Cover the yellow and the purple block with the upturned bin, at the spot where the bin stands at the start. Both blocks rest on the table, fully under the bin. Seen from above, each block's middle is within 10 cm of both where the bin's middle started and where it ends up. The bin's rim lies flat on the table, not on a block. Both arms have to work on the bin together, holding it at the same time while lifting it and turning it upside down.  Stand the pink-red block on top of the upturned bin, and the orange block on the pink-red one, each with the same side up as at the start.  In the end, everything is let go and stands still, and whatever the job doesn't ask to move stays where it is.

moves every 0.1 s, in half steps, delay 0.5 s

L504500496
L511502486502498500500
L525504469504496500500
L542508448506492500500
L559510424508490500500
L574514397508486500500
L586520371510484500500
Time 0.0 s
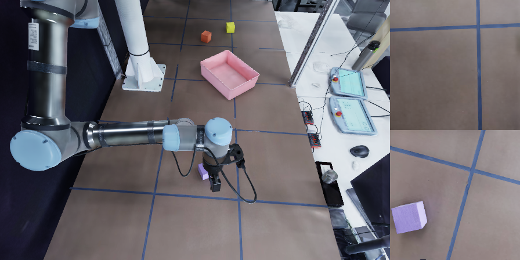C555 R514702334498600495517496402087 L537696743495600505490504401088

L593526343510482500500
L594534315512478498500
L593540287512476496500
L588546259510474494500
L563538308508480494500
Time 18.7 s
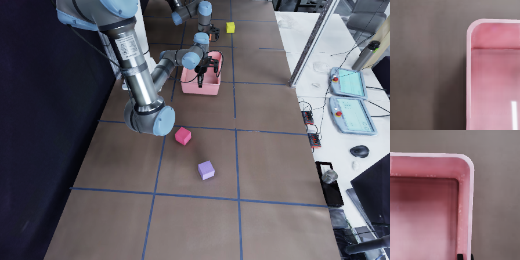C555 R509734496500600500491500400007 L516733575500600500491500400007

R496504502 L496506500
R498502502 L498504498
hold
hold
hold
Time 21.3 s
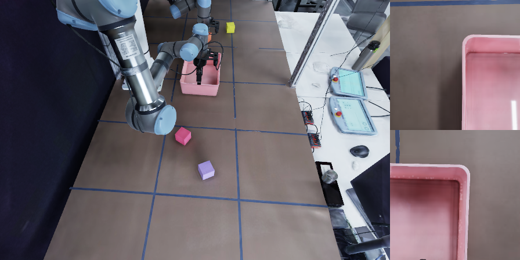C555 R507722497500600500491500400087 L514722575500600500491500400087

hold
hold
hold
hold
hold
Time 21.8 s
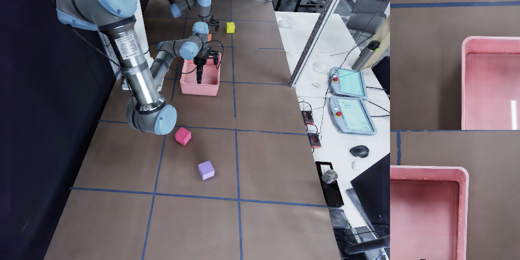C555 R508720497500600500491500400087 L515721575500600500491500400087

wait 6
L521508515
L572526561504498500500
L647550639506494500500
L720568736508488502500
L694558711508490502500
L644540667504492500500
L664538728504488500500
L622526680502490500500
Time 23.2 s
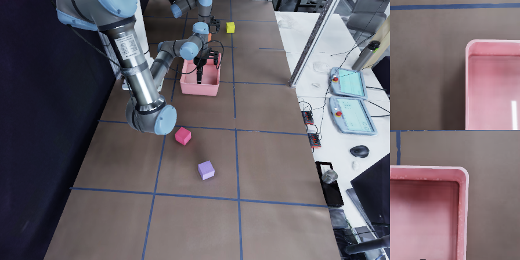C555 R508721497500600500491500400087 L518722578501600500491500400087

L662528778500486500500
L624520726500488500500
L637516807498484500500
L599508741498488500500
L594504791494486500500
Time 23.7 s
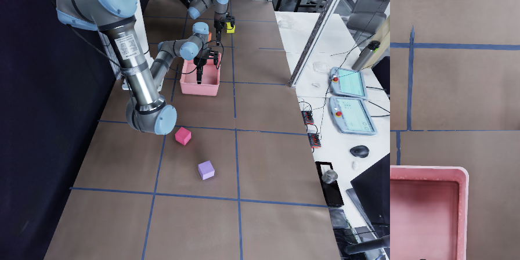C555 R508721497500600500491500400087 L544730607500600504496504400087

L564500720496490500500
L554496736494488500500
L537496701494490500500
L525496649496492500500
L513496598
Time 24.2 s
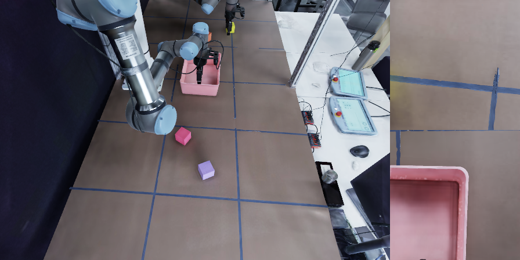C555 R508721496500600500491500400087 L565733645500600503503503400087

L506498554
L503498528
L500500514
L500500506
hold
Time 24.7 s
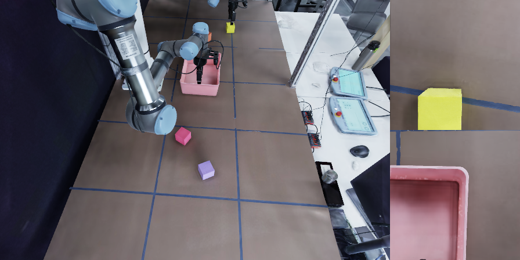C555 R508721497500600500491500400087 L573732677500600501509501400087

hold
hold
hold
R506504490
R521512459498496500500
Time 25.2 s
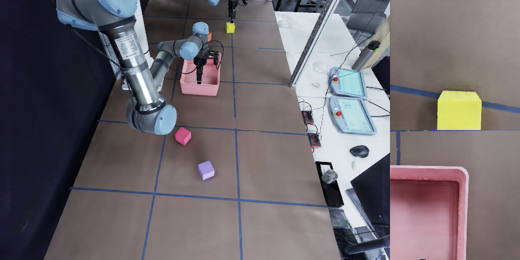C555 R508721497500600500491500400087 L573732682500600500510500400087

R543526410496490500500
R567542348494482500500
R584554283494476502500
R569546313494480502500
R572548267494476502500
R568546223496472502500
R552536270496478502500
R544534222498474502500
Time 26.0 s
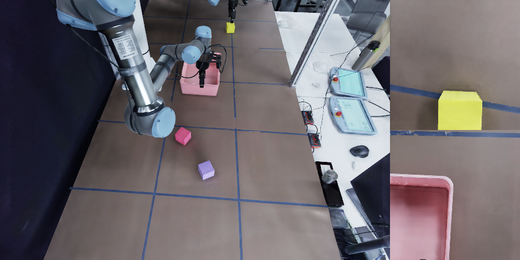C555 R512723487500600499495499400087 L573732682500600500510500400087

R527522291498480502500
R515520243500476502500
R498516204500472502500
R493512254502478502500
R472508227502476502500
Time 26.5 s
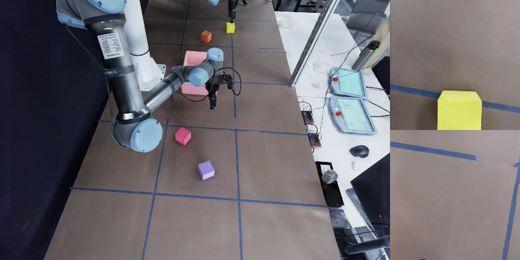C555 R523730452499600497508497400087 L573732682500600500510500400087

R473504301502482500500
R454500279504480500500
R436498272504478500500
R422496269506478500500
R419496291506480500500
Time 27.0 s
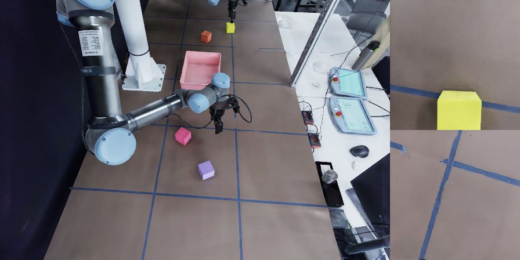C555 R526733414499600496521497402087 L573732682500600500510500400087

R430496338504484500500
R450498394502490500500
R468500439502494500500
R481500467
R489500482
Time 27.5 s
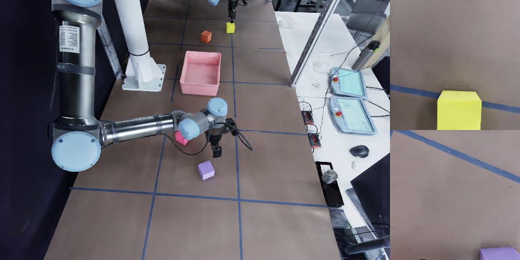C555 R519733380499600498532499405087 L573732682500600500510500400087

R494502490
R496502494
R498502496
hold
hold
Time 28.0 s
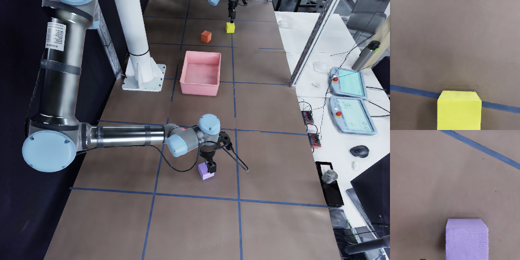C555 R512732365500600500537500407087 L573732682500600500510500400087

hold
hold
R502512502 L500512502
R504522504 L500522504500502500500
R506532504 L500532504
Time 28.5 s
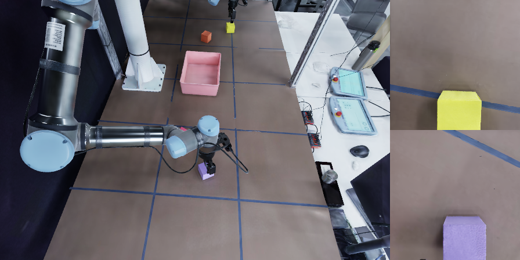C555 R511732363500600500537500407087 L573732682500600500510500400087

R508536506 L500538504
R508536506 L500538502500504500500
R508534504 L500536502
R508532504 L498534502
R506528504 L498530502
R506526504 L498528502
R506524504 L500526500
R506522504 L500524500
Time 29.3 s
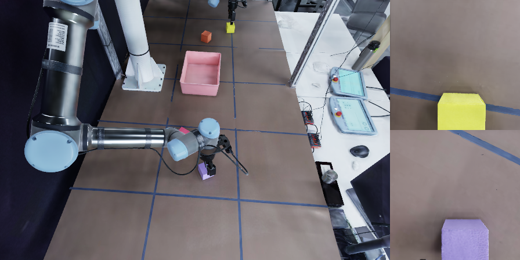C555 R512736364500600500537500407087 L573736683500600500509500400087

R504520504 L500522500500502500500
R504518504 L500518500
R504516504 L500516500
R504512502 L498514500
R502512502 L498512500
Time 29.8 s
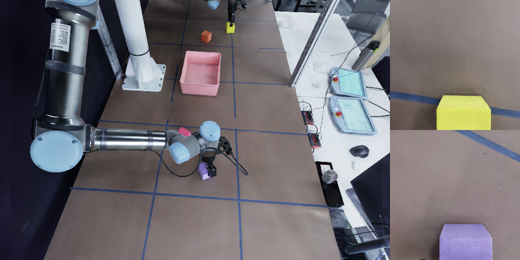C555 R513741364500600500537500407087 L573741683500600500508500400087

R502510502 L498512500
R502510502 L500512498
R502510502 L500512498
R502508502 L500510498
R502508502 L500510498
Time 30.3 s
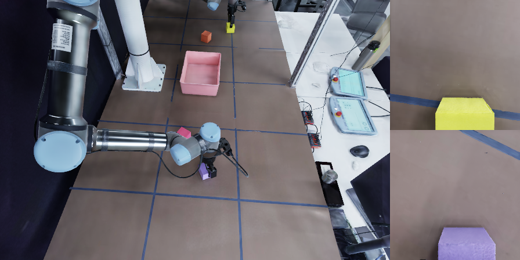C555 R513743364500600500537500407087 L573743683500600500507500400087

R500508502 L500510498
R500508502 L500510498
R500508502 L500510498
R502508502 L498510500
R502510502 L498510500
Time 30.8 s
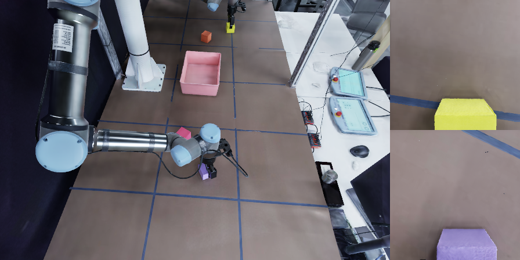C555 R514745364500600500537500407087 L573745683500600500507500400087

R502510502 L498510500
R502508502 L500510498
R502506502 L500508498
R500504502 L500506498
L500504498
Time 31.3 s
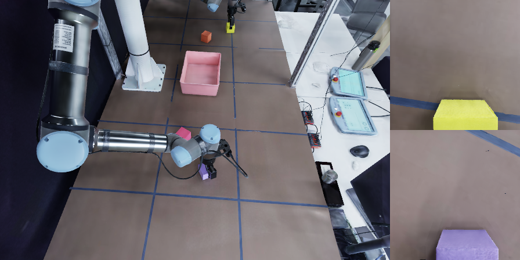C555 R514746364500600500537500407087 L573746683500600500507500400087

hold
hold
hold
hold
hold
